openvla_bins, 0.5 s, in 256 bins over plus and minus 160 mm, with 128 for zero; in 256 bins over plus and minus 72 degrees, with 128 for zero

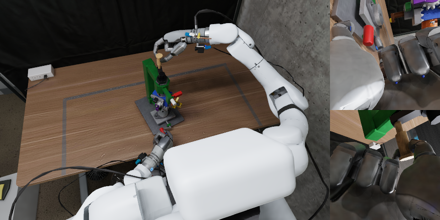R -23 -213 863, -51 74 43, 60 67 -44, 18, tips -59 -150 230, -57 -178 232, -30 -144 134, -9 -147 131, 10 -154 122. L -25 120 1027, -32 -58 75, 80 -59 -11, 43, tips -65 141 225, -63 195 226, -30 153 127, -9 155 124, 10 161 115. Camera 993, 0 -54 -84

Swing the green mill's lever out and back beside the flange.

128 128 128 128 128 128 21 128 128 128 128 128 128 128 128 128 128 128 128 128 128 128 135 117 103 121 124 117 120 128 128 128 128 128 128 128 128 128 128 128 128 128 128 128
